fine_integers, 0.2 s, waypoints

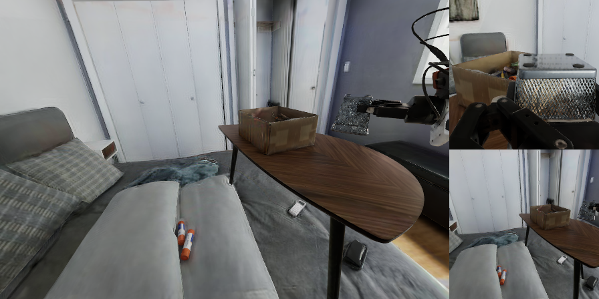R 531 -129 139, 80 60 1, 60 -80 0, 78. Camera 130 441 257, 87 -27 -41, -31 -95 -4
53058,-12880,13872,-18407,-6118,-18613,7770

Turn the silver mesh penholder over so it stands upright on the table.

52194,-12448,13263,-18367,-6347,-18331,4992
